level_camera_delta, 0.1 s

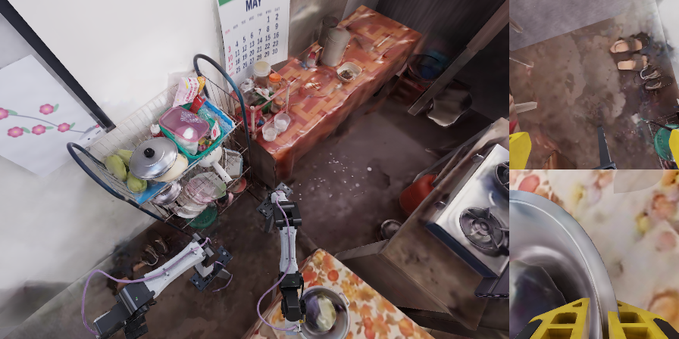R 178 1195 -121, 28 73 -63, -95 32 -4, 9. L -418 970 -86, -43 88 -22, -49 -2 87, 94. Camera 1080, 0 90 43, 100 0 0

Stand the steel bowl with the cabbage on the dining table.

R500502502501500500491 L500500500500500500501
